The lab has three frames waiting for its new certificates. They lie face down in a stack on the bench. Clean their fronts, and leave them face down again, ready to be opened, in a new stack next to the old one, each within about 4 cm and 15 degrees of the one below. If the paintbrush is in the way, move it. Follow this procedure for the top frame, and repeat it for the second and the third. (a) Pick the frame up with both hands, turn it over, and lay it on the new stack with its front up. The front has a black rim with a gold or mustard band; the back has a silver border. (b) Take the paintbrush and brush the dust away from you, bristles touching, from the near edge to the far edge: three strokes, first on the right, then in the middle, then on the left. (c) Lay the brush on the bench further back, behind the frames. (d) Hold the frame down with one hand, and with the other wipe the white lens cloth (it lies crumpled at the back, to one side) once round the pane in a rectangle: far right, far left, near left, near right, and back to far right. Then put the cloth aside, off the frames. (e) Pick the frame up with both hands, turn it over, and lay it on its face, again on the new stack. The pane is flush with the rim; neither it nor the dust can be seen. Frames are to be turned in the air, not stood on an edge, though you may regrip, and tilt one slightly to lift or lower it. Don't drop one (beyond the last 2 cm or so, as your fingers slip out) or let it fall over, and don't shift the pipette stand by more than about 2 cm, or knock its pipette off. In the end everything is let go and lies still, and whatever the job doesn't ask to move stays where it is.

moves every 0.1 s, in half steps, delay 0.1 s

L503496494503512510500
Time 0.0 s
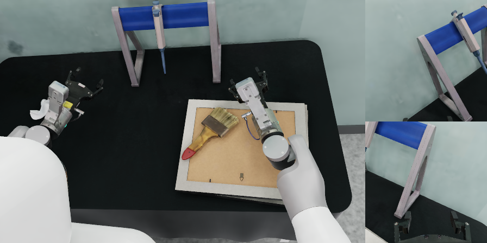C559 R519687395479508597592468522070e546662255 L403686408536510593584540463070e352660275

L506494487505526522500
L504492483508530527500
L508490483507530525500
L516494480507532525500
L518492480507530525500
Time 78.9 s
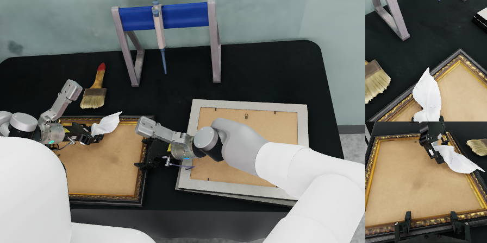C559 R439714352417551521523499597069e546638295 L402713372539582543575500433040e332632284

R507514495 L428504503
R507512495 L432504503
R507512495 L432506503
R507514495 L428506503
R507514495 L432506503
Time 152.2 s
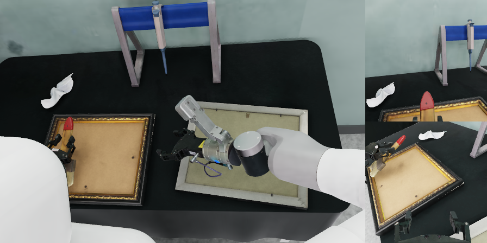C559 R464691348421547540554521581068e567616281 L390692356521520596598499479036e325631257

L494524483
L500526500
L502522532
L504508560
L504496576
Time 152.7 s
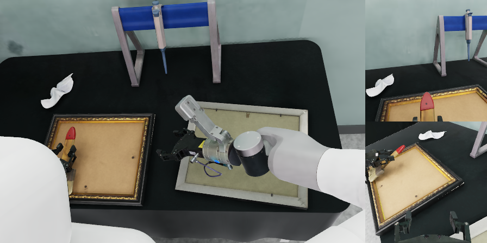C559 R464691348421547540554521581068e567616281 L389698355522524595597500477036e326632257

L504494578e521544509
L504494580e526544513
L500496579
L502496578
L504496580
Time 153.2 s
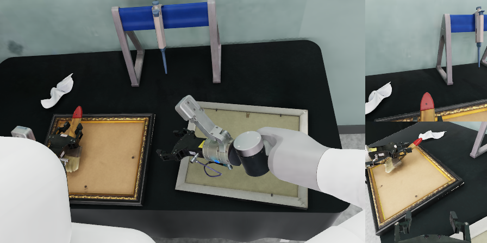C559 R464691348421547540554521581068e567616281 L391698374522523595597500477036e331642261

L504496578
L504496578
L504498578
L506496578
L506496576
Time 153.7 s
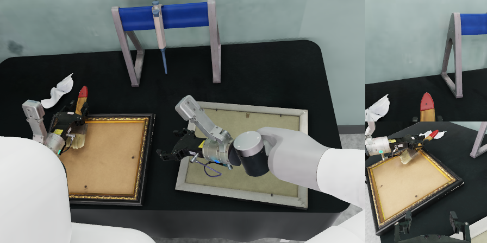C559 R464691348421547540554521581068e567616281 L392699393522523595597501477036e339650269

L506498576
L506498578
L506498578
L506498576
L506498576
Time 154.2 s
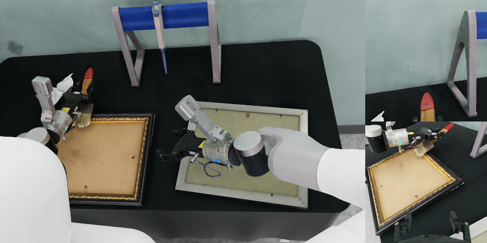C559 R464691348421547540554521581068e567616281 L394699411522523595597500478036e347654281

L503468542
L501436510
L497446494486498500490
L497474490470498500490
L499482506466498502490
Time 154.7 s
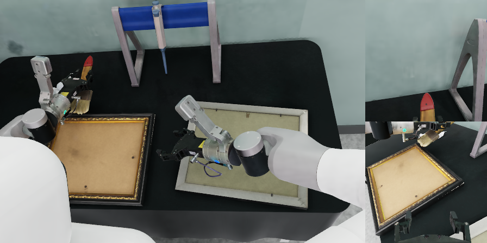C559 R464691348421547540554521581068e567616281 L394693417521532593598498479036e349652287

L499480524468496502490
L502492548468496502490
L504504564466494504490
L506522564476492503490
L507534558488492504490
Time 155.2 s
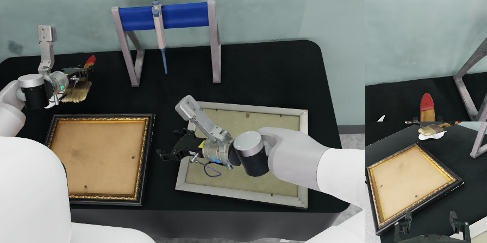C559 R464691348421547540554521581068e567616281 L394694425516559579599496484035e354648299

L504556548489494506490
L504562534499494504490
L503564520511492505490
L501580506511492505490
L502556498504496503490
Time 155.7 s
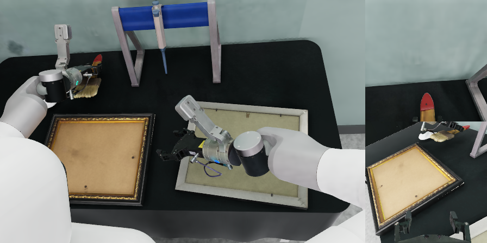C559 R464691348421547540554521581068e567616281 L395707435508559580600499490035e367648308

L501538490
L499530490
L501530490
L501520494
L502508498500500500522
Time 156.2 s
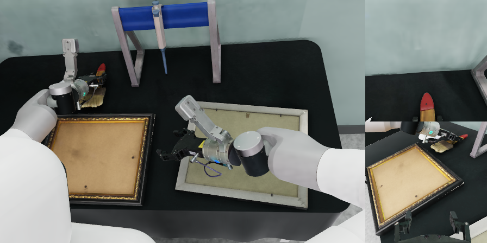C559 R464691348421547540554521581068e567616281 L395716433507559581600500491035e371650308

L500506498500500500522
L500502500500500500519
L500502500500500500505
hold
hold
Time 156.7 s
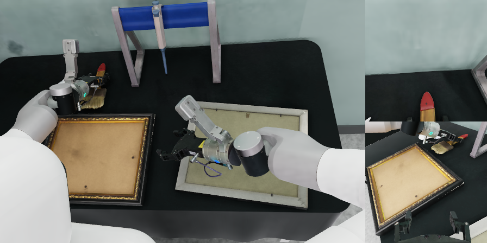C559 R464691348421547540554521581068e567616281 L395717433507558581600500492055e371650307

hold
L499454492500500500514
L498404484500500500514
L497422492502500500509
L498470498e493506489
L499504496e503508494
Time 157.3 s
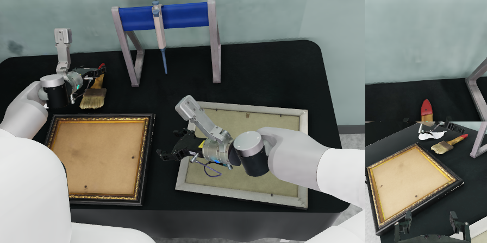C559 R464691348421547540554521581068e567616281 L395705431506558581600501491068e365650305

hold
hold
hold
hold
hold
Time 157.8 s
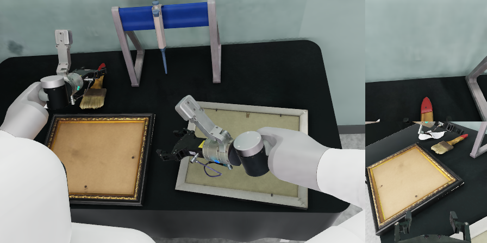C559 R464691348421547540554521581068e567616281 L395705431507559580600501492068e364650304

R482502500504492498500 L482482482494506501500
R464504503507486495500 L463466466488512504500
R454502504509482493500 L445454463487514506500
R458504503509482493500 L444468459488512504500
R460506505509484493500 L438478458490508503500
R460510503507484493500 L436490454490508503500
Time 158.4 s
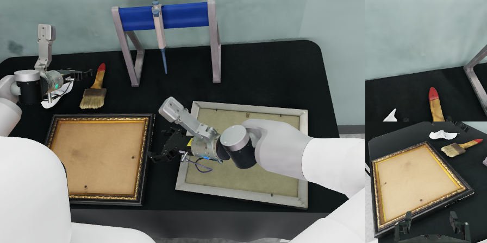C559 R455692348419549533544513589068e563617288 L386698422513567573598501482068e352646299

R472506502505490495500 L456492469494506503500
R474512503505490495500 L454496470494506503500
R470520504507488493500 L450496460492508501500
R464522501507486493500 L434496454491506505500
R476516499503490496500 L453496468492504503500
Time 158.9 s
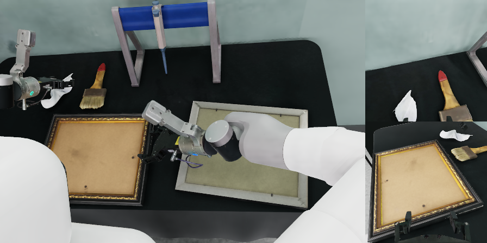C559 R447695349418551527535505594068e557618294 L373696413516572568597502475068e341640293

R482522500502492498500e483520510 L455498467494504503500
R482532500504492498500e479524511 L448498460492508501500
R478536501504492498500 L434498454490508503500
R484526498502494498500 L451498468495504505500
R490528497 L460506471492506503500
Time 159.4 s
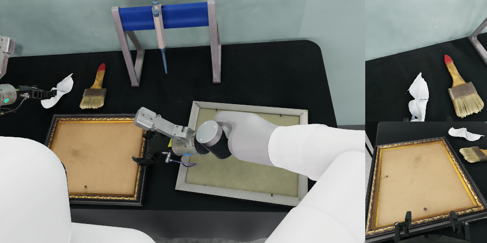C559 R443701350418552523528501596068e552622298 L361695404519576562595501470068e333632287

R494530499502498498500 L468510470490510501500
R496532497 L456508475491508505500
R496526499 L467506480492506503500
R496520499 L472504484494504503500
R496516499 L476504487494504503500
